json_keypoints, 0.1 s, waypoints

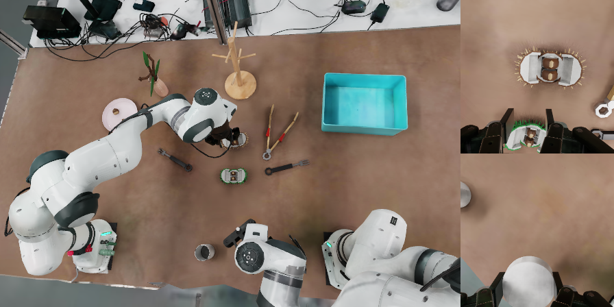R -25 -194 167, 0 0 -100, 65 -76 -1, 60. L 392 -54 134, -9 -4 -100, 24 -97 1, 42. Camera 31 -244 1247, 27 15 -95, 4 -99 -14
{"right": {"points": [-24.3, -194.7, 287.4, -50.9, -163.8, 167.6, 1.4, -224.9, 167.2]}, "left": {"points": [402.4, -49.8, 253.7, 399.1, -84.2, 134.6, 384.1, -23.9, 133.8]}}

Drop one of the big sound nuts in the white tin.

{"right": {"points": [-22.8, -194.1, 287.1, -36.8, -178.5, 167.3, -10.8, -209.2, 167.0]}, "left": {"points": [420.2, -73.8, 239.4, 425.1, -103.7, 119.3, 413.3, -43.9, 119.4]}}
